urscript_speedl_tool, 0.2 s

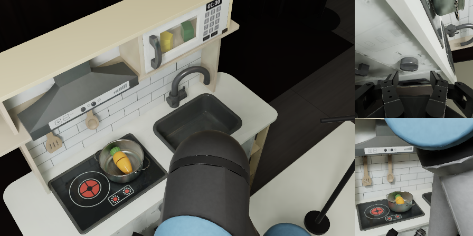R -26 957 446, 15 38 91, 36 -88 30, 54. Camera 914, 0 77 64, 100 0 0

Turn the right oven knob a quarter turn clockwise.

speedl(in_tool([0.002, -0.008, 0.025, -0.11, 0.03, -0.10]), a=5)
rq_move(92)
